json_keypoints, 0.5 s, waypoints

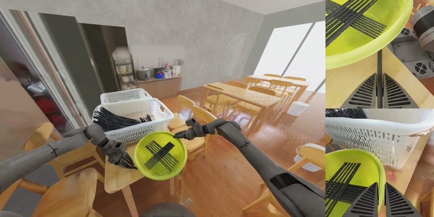R 583 -59 106, 35 72 -60, 85 -52 -13, 16. L 392 249 26, -6 -49 -87, -98 18 -3, 14. Base. Camera 48 26 672, 86 2 -51, 1 -100 -1
{"right": {"points": [541.7, -145.3, 178.5, 568.1, -49.6, 108.7, 598.6, -68.1, 104.1]}, "left": {"points": [398.9, 307.9, 130.5, 375.2, 251.8, 25.8, 408.6, 245.8, 26.9]}, "base": [0.0, 0.0, 0.000]}

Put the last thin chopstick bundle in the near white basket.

{"right": {"points": [541.7, -145.2, 178.4, 569.9, -50.6, 108.4, 596.7, -66.9, 104.3]}, "left": {"points": [381.5, 358.7, 151.5, 370.9, 297.9, 48.1, 390.8, 296.3, 49.0]}, "base": [-0.1, 0.0, -0.001]}
